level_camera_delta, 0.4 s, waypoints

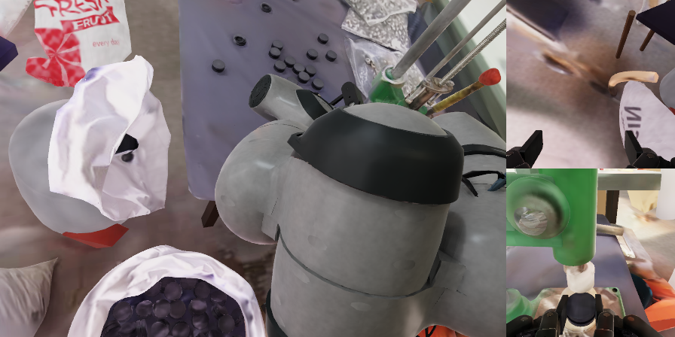R 473 616 490, 91 41 9, 9 0 -100, 33. L -583 295 -97, -27 89 38, 82 0 58, 89. Camera 690, 25 82 51, 96 -29 0

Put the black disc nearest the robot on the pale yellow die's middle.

R526509506499497501467
